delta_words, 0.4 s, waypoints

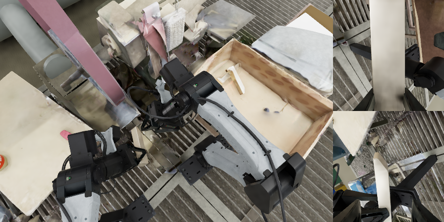R -52 618 176, -64 72 -27, 74 67 5, 50. L -89 647 102, 58 73 37, 66 -68 30, 27. Camera 821, -1 94 35, 100 1 0

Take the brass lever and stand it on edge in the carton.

R left 1 up 2 near 1 tipleft 1 close 1 L right 4 up 5 away 2 tipaway 2 cw 1 tipright 1 close 27
